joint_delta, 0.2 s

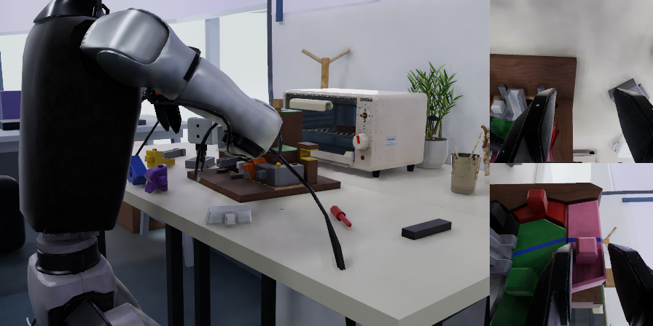R joints -63 -24 78 7 -32 15 -16, 330 125 119, 53 85 0, -1 0 100, 27. L joints -60 93 -45 -10 20 -68 -64, 232 222 112, 22 0 -97, 4 100 1, 44. Camera -232 -733 236, 55 81 -19, 83 -56 0

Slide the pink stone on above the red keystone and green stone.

R512477507464498503506501 L469483435398351615368499
